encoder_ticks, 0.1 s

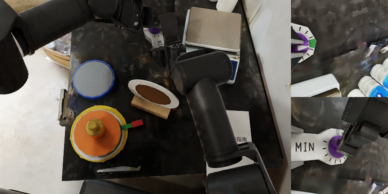R joints -38 -5 32 -79 -26 62 -6, 598 2 22, 60 33 -73, 49 -87 1, 48. L joints 100 166 87 -42 120 34 21, 669 48 59, 49 -31 -81, -11 -95 30, 16. Camera 155 -53 719, 35 9 -93, 25 -97 0
1613,1995,2415,1146,1752,2750,1978,48,3189,3941,3035,1570,3413,2440,2282,16

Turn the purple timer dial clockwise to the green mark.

1612,1995,2417,1146,1751,2751,1983,4,3183,3946,3020,1573,3390,2439,2270,0
